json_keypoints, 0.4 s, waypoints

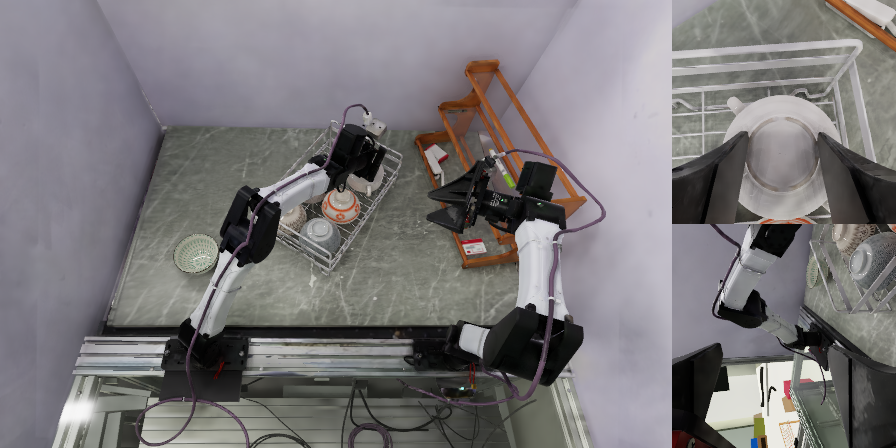R 251 -209 317, 43 89 -18, 7 -23 -97, 90. L 519 -102 134, 70 -55 -47, -62 -79 0, 59. Camera -189 29 957, 52 -4 -86, 0 -100 4
{"right": {"points": [199.2, -315.1, 338.1, 246.7, -196.1, 370.4, 254.7, -221.5, 263.1]}, "left": {"points": [435.2, -36.6, 189.6, 494.3, -133.1, 133.5, 543.0, -71.0, 133.5]}}

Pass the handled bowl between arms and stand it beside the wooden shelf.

{"right": {"points": [198.9, -315.0, 337.9, 246.4, -195.9, 370.5, 254.4, -221.5, 262.4]}, "left": {"points": [437.0, -35.4, 211.4, 512.6, -117.6, 163.5, 535.6, -87.7, 163.3]}}
